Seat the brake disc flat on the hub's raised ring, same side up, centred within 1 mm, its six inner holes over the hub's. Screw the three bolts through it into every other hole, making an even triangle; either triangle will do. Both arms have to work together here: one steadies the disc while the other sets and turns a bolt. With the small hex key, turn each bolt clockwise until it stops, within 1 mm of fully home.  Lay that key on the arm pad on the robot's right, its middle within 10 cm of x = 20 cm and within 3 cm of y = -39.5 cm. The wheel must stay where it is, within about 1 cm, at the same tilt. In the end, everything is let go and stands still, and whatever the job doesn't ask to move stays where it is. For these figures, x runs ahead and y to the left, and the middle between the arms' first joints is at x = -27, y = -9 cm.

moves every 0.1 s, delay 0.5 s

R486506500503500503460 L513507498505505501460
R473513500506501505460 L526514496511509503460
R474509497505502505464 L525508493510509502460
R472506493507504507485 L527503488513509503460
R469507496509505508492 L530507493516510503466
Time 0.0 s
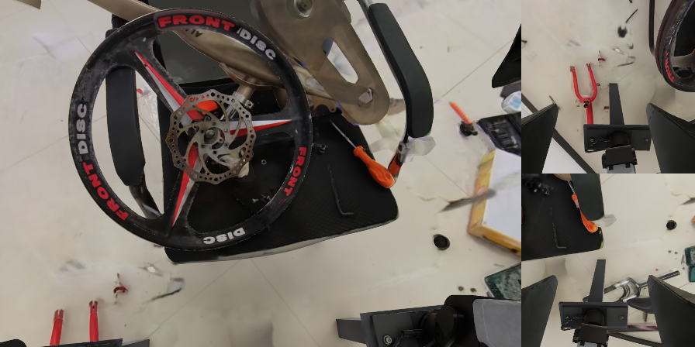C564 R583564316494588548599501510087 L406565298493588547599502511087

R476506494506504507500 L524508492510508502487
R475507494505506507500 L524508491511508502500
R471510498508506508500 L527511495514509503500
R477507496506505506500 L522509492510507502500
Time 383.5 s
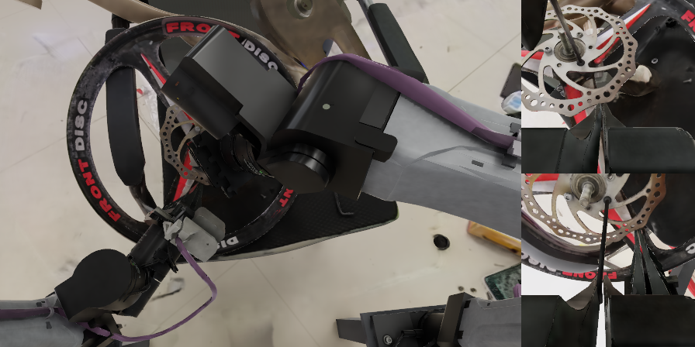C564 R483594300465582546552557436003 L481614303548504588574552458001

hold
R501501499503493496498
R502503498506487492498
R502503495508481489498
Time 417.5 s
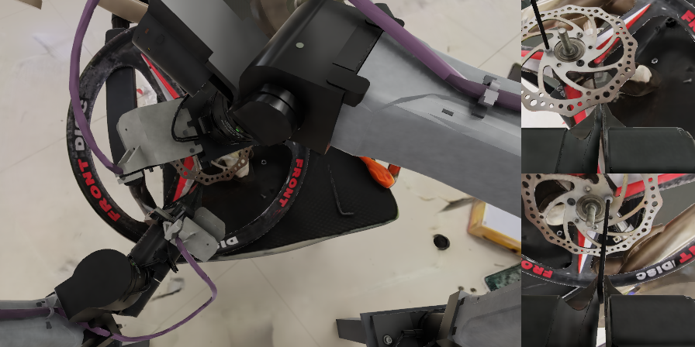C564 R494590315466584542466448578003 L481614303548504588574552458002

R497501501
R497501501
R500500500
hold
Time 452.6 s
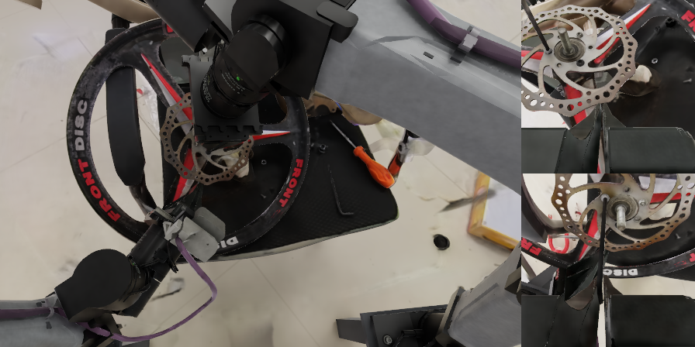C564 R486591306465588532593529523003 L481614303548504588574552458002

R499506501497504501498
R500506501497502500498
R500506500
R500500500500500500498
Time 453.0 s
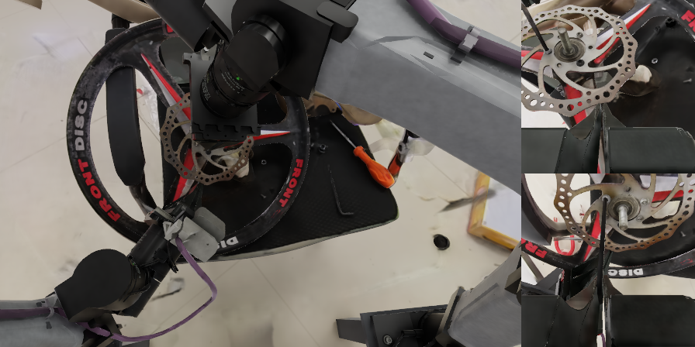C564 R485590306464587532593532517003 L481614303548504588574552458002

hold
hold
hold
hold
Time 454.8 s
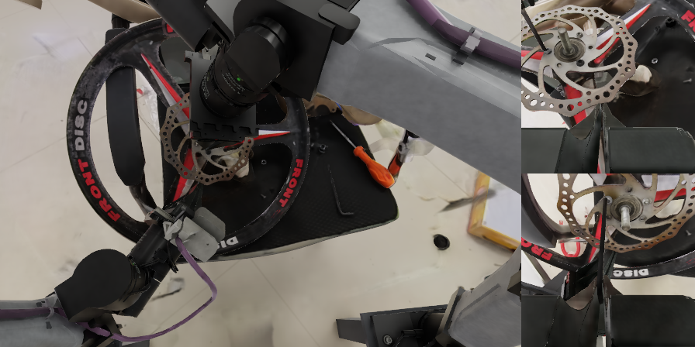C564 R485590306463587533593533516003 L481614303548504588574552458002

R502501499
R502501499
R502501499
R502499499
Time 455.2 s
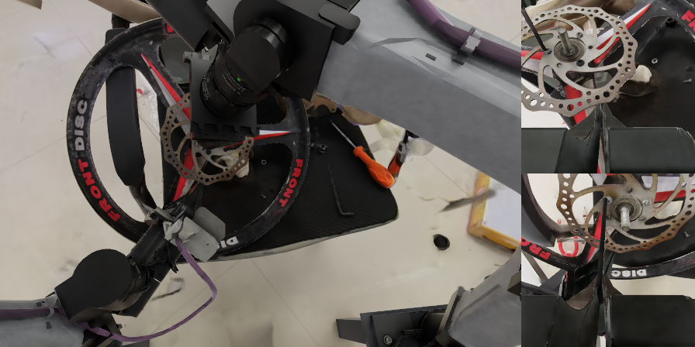C564 R485590306463587533593533518003 L481614303548504588574552458002

R502497498500500500498
R502498498
R502497499
R502498499
R502498499
R502497498
R502497498
R502497499
R502498499
R502497499
R501497499
R501497500
R500496500
R499496500
R499496500
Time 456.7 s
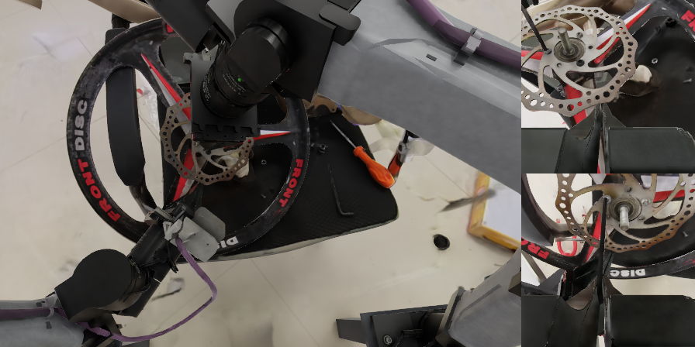C564 R485591306464587532593532518003 L481614303548504588574552458002

R500496500
R500496501
R500496501
R499496500
R499496500
R500496500
R500497501
R500497500
R499499500
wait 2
R499501501
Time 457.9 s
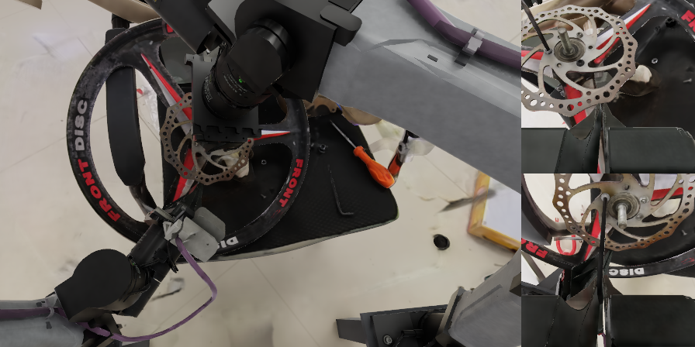C564 R486590306464587532593532518003 L481614303548504588574552458002

R499502501
R498502501
R499502501
R499502501
R499502501
R499502501
R499502501
R499503500
R499503500
R500503500
R500503500
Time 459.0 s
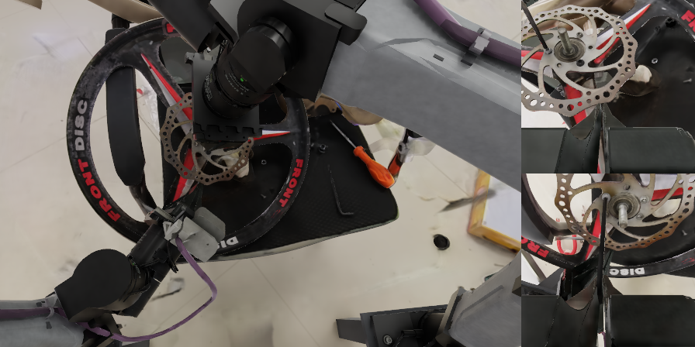C564 R486590306463587533593532518003 L481614303548504588574552458002

R500503500
R500503500
R500503500
R500503500
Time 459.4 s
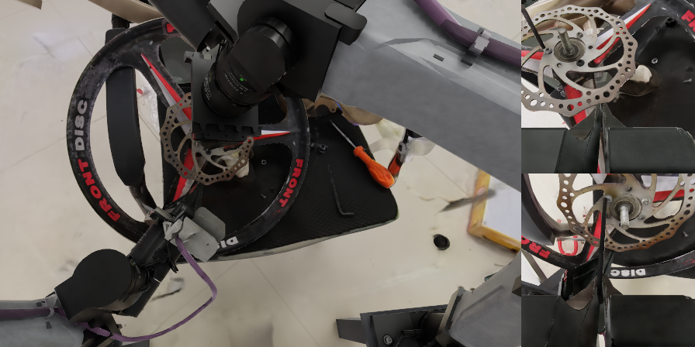C564 R485590306463587533593532518003 L481614303548504588574552458002

R500503500
R500503500
R500502500
hold
hold
hold
R500502500
R500503500
R500503500
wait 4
R500501500
R500502500
R500502501
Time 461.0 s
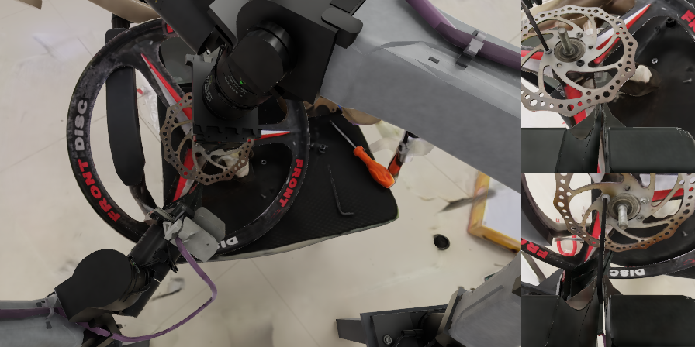C564 R485591306463587533593532518003 L481614303548504588574552458002

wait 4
R498499500497505501498
R496500500495510503498
R494501501494514505498
R493500501492516506498
R493500501492518506498
R493500501491518507498
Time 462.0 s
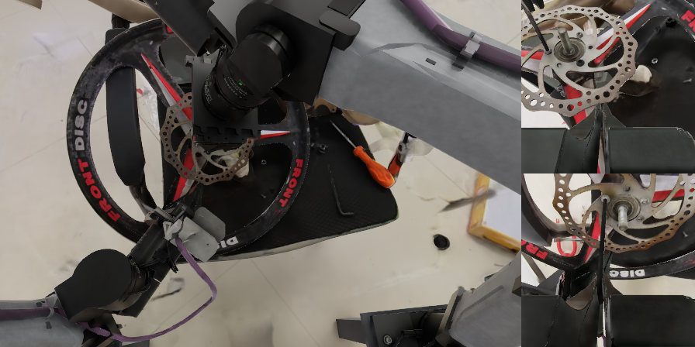C564 R485591306463587533593532518003 L481614303548504588574552458002

R493500501491519507498
R493499502491519507498
R494499502491519507498
R494499502491519507498
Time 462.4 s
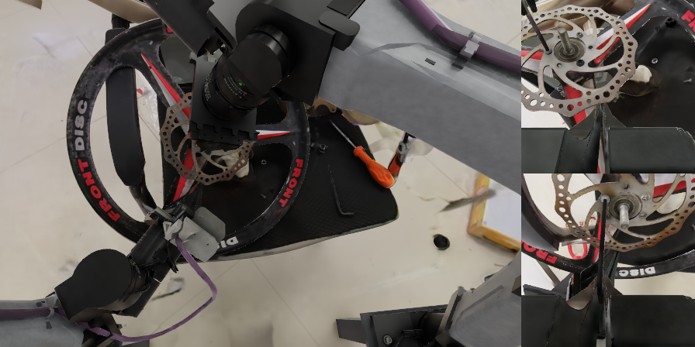C564 R484591306464587533593537503003 L481614303548504588574552458002

R494499502491519507498
R494499503491519507498
R494499503491519507498
R495499503491519507498
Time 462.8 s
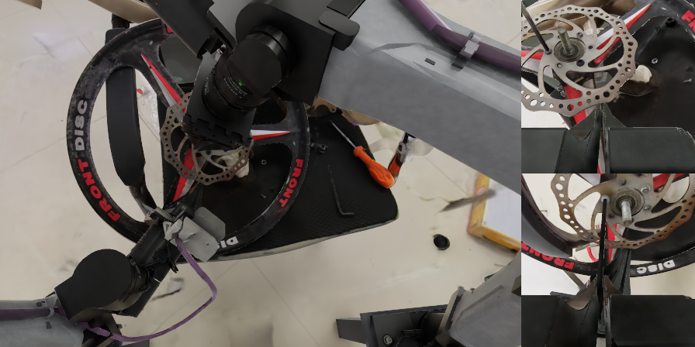C564 R483590306464587533589543485003 L481614303548504588574552458002

R495499503491519507498
R495499504491518507498
R497500503493513505498
R498501502495509503498
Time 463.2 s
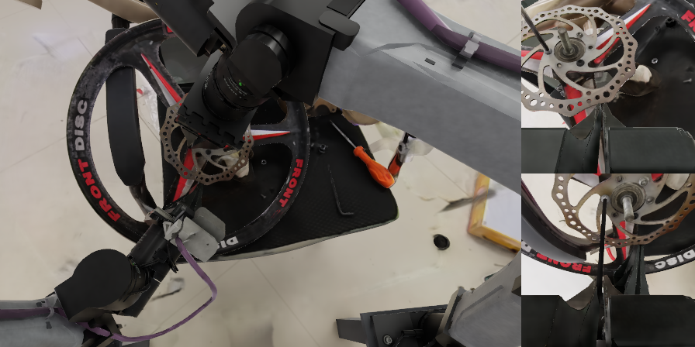C564 R481589307464587533582547466003 L481614303548504588574552458002

R499501501496505502498
R499502501497503501498
R500500500500500500498
hold
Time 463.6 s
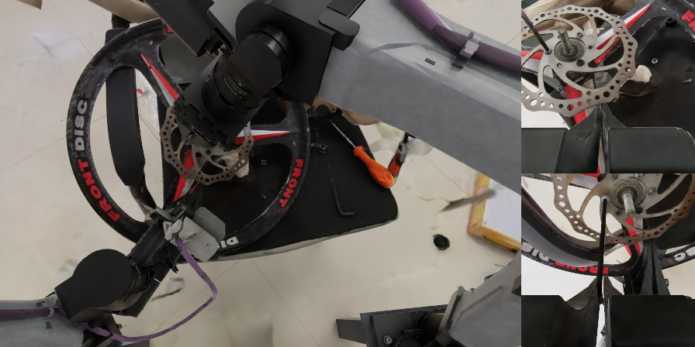C564 R480589308464587534572549451003 L481614303548504588574552458002

hold
hold
hold
hold
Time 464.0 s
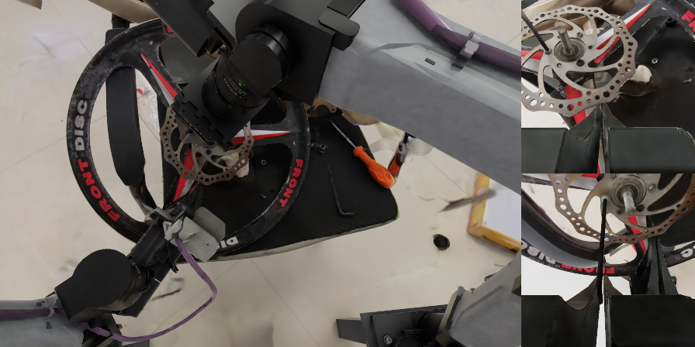C564 R480588308464587534570549448003 L481614303548504588574552458002

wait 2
R499499501498505502498
R497500503495511504498
R496500504494515506498
R496500505493518507498
R496500505492519507498
R496499505491520508498
R497498505491520508498
R498498505491520508498
R498499504494515506498
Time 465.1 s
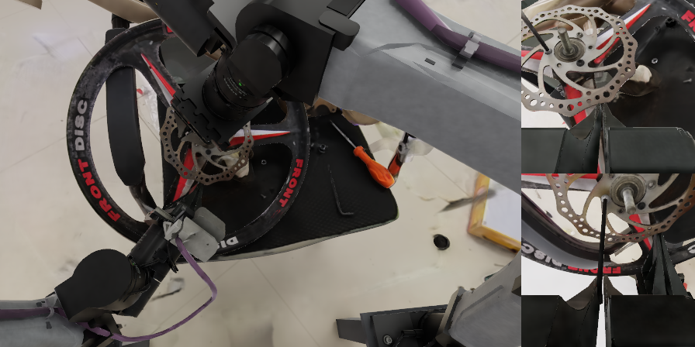C564 R479588309464587534562549439003 L481614303548504588574552458002

R499499502496510504498
R500499501497505502498
R501499500498503501498
R500500500500500500498
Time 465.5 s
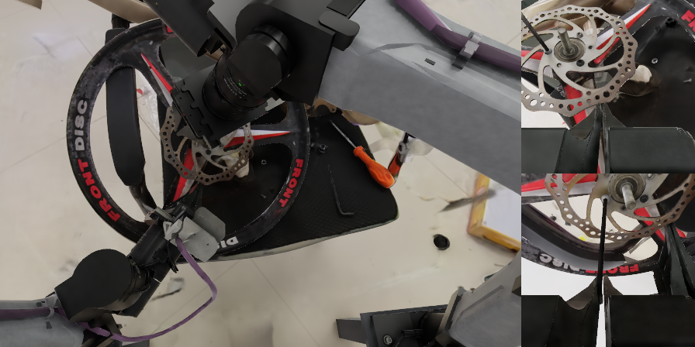C564 R478587310464587534547548426003 L481614303548504588574552458002

hold
hold
hold
hold
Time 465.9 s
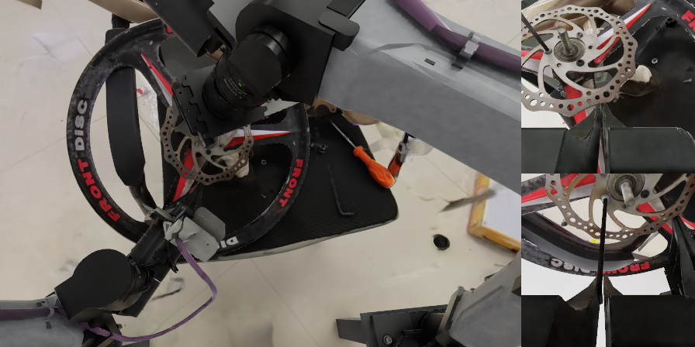C564 R478587311465587534541547422003 L481614303548504588574552458002

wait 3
R501501499501497499498
R501501498503493497498
R501501498503492497498
R501500498503493497498
R502496498503494499498
R503491497504494500498
R503491498503495500499
R502492498503497500498
R502491498502498501499
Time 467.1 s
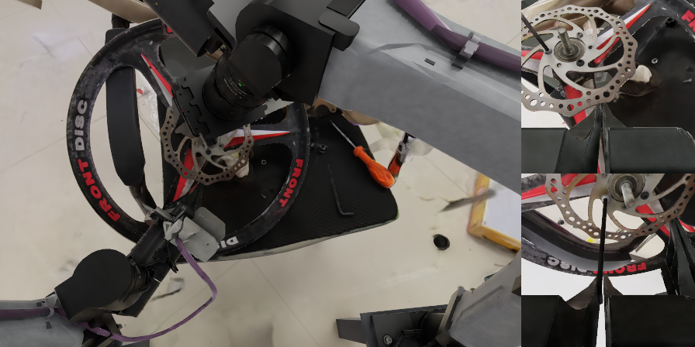C564 R478587310465587534545548425003 L481614303548504588574552458002

R502491499
R502491499
R502491499
R502491499
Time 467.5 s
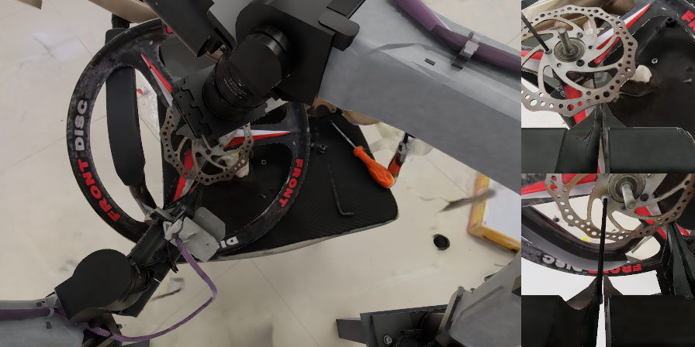C564 R478587310464587534549548427003 L481614303548504588574552458002

R502491499
R501492499
R501492499
R501495500
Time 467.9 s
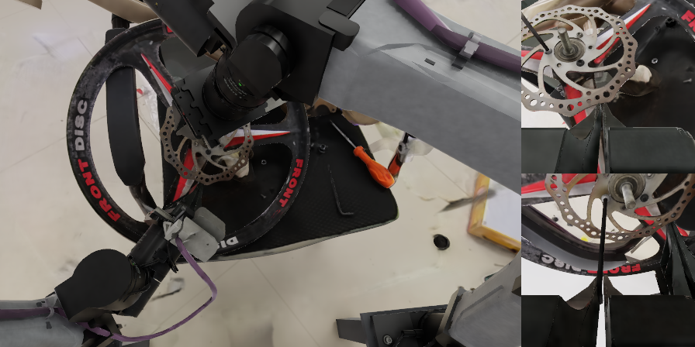C564 R478587310464587534549548428003 L481614303548504588574552458002

hold
hold
hold
hold
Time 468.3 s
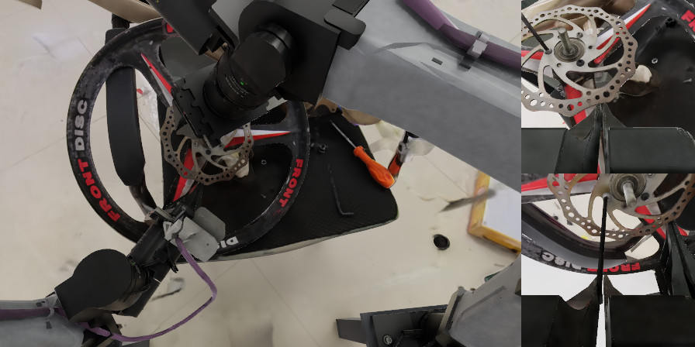C564 R478586309463586535549549429003 L481614303548504588574552458002

R500501499502496498498
R500502497503493497498
R500502496504490495498
R499502495505488495498
R499503494507484492498
R499504494509480491498
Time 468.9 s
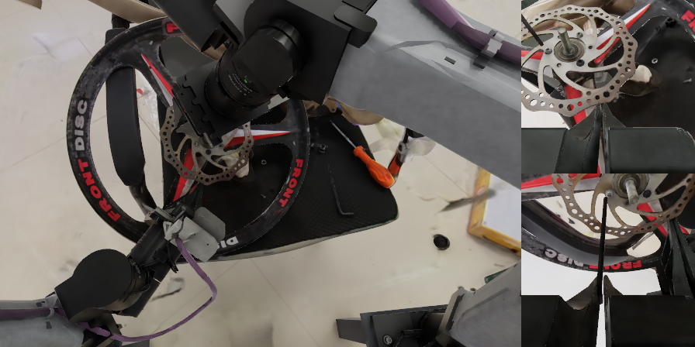C564 R479585309463586535550550429003 L481614303548504588574552458002

R500504496510477489498
R500503498511476489498
R499504499511476489498
R500508499511475488498
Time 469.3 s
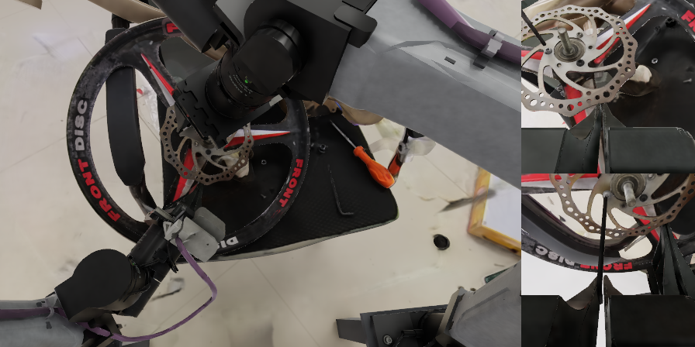C564 R480586308464587534559550437003 L481614303548504588574552458002

R500510499511475487498
R500511499511475486498
R499512500511475486498
R499511500511474486498
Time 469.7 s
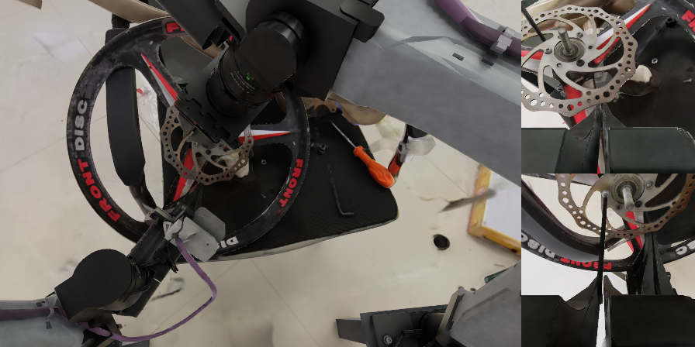C564 R482585307464587534576549456003 L481614303548504588574552458002

R500511501511474486498
R500510501511474486498
R500510502510474487498
R500510502510474487498
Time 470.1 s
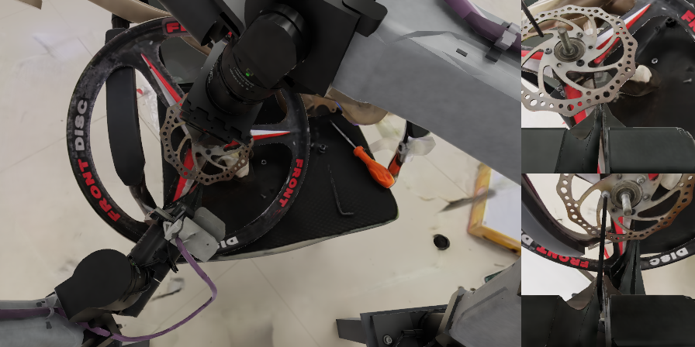C564 R484586306465587534588543481003 L481614303548504588574552458002

R500510503510474486498
R500510503510475486498
R499510504510474487498
R500509504510474487498
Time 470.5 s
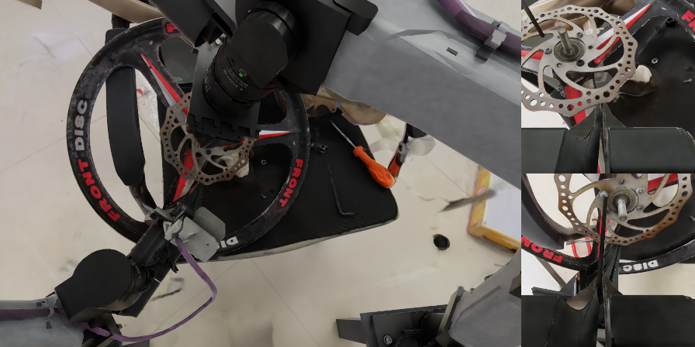C564 R486587305466588534594533507003 L481614303548504588574552458002

R500509505510474486498
R500508505509474486498
R499508506509474486498
R499508507509474487498
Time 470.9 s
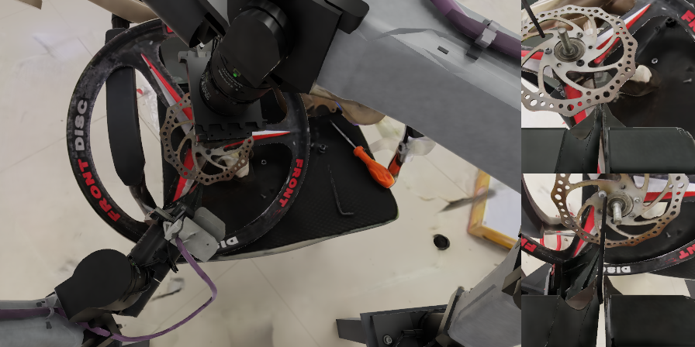C564 R488588305468588534592521533003 L481614303548504588574552458002

R498507507509474487498
R498507507509474487498
R497507507509474487498
R497507507509474486498
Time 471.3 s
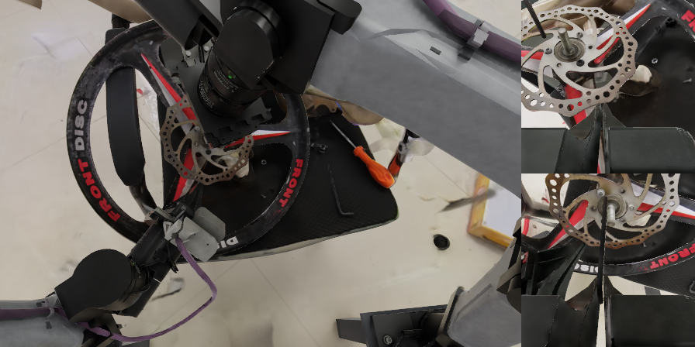C564 R490589306470589534583506556003 L481614303548504588574552458002

R496507505506481490498
R494507504504488493498
R493507503502494496498
R493507502501497497498
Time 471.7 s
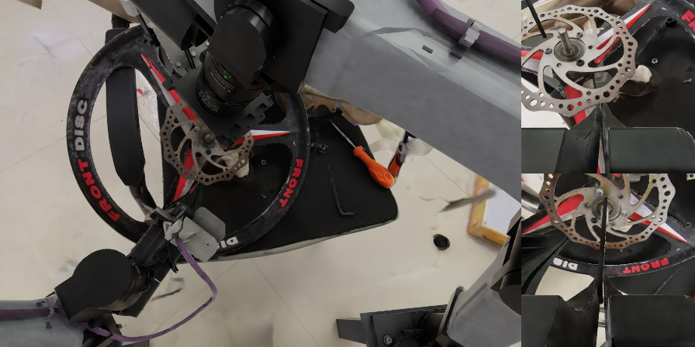C564 R492589308471589534566493575003 L481614303548504588574552458002

R492507501500498498498
R492507501
R494507500
R496503500
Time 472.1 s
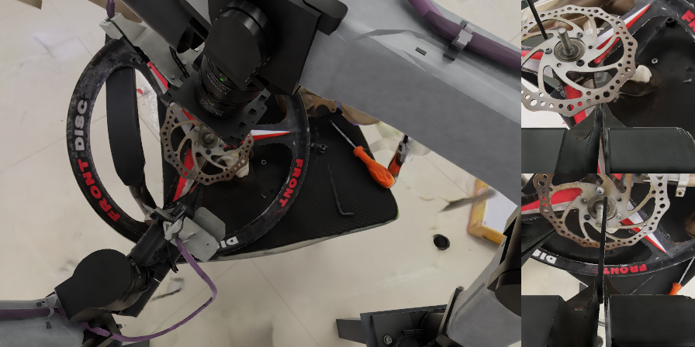C564 R493589309472590534553485583003 L481614303548504588574552458002

R498500500
hold
hold
hold
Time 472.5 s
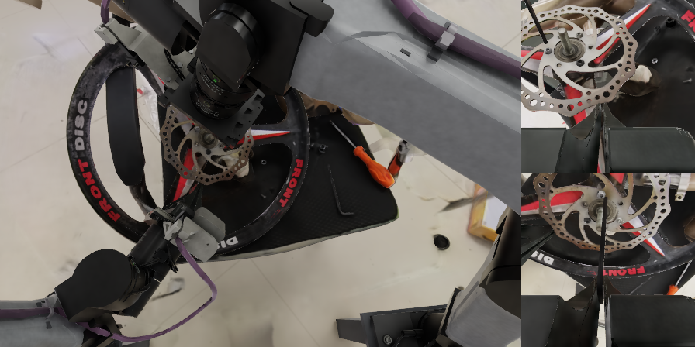C564 R492591310473590534552484584003 L481614303548504588574552458002

R499500499
R499500498
hold
hold
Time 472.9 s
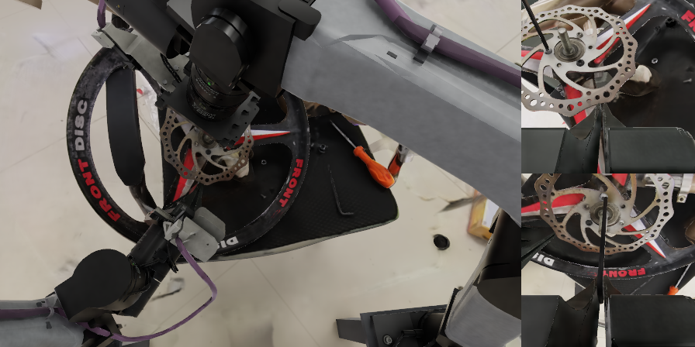C564 R491591310473590534551484584003 L481614303548504588574552458002

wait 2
R500501500
R500502500
R500502500
R500502500
R500502500
R500502500
R500502500
R500502500
R501502500
R501502500
R501502499
R501502499
R501502499
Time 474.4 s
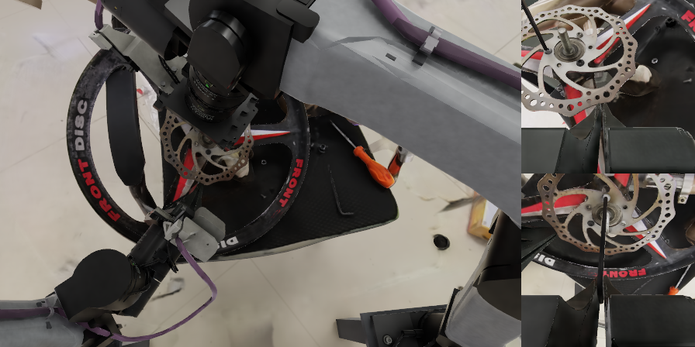C564 R491591309473590534551483584003 L481614303548504588574552458002

R501502499
R501502500
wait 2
R502501501
R503501501
R503501501
R503500500
R503500500
R503499500
R503499500
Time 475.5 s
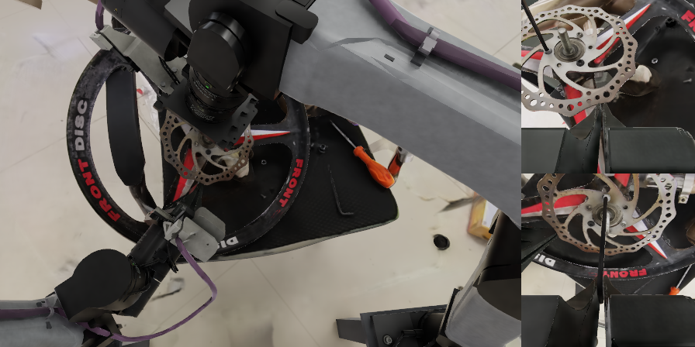C564 R491591309473590534551484584003 L481614303548504588574552458002

R503499500
R503499499
R503498499
R500500500
R500500500
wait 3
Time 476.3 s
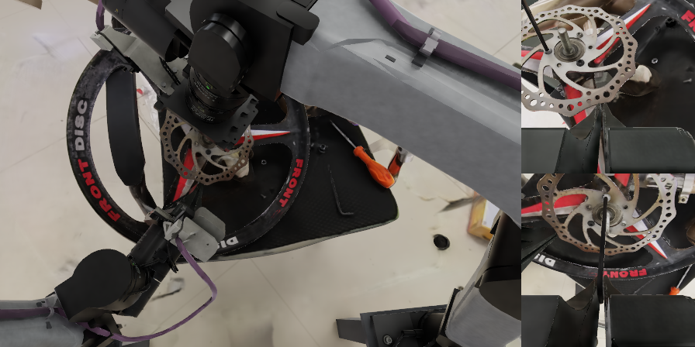C564 R491592309473590534551484584003 L481614303548504588574552458002

hold
hold
hold
R499499498498507503498
